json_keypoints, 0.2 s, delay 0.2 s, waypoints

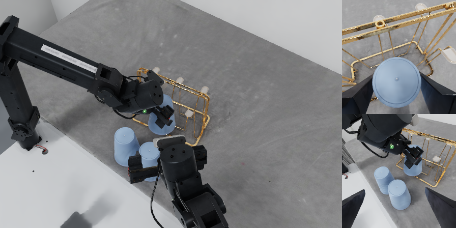R 123 -114 206, 45 72 -53, 79 -60 -16, 98. L 281 -1 122, 67 -13 -73, -20 -98 -1, 64. Camera -170 -358 896, 47 34 -82, 60 -80 1
{"right": {"points": [69.1, -200.4, 269.0, 76.2, -78.1, 215.1, 169.3, -149.0, 196.7]}, "left": {"points": [200.5, 14.3, 209.2, 272.8, -42.5, 121.3, 289.2, 40.2, 121.8]}}

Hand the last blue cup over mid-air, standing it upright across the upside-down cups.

{"right": {"points": [73.8, -200.7, 271.9, 83.8, -74.4, 228.3, 173.0, -147.8, 199.0]}, "left": {"points": [196.8, 13.9, 255.5, 273.6, -22.8, 168.1, 282.0, 20.3, 168.4]}}
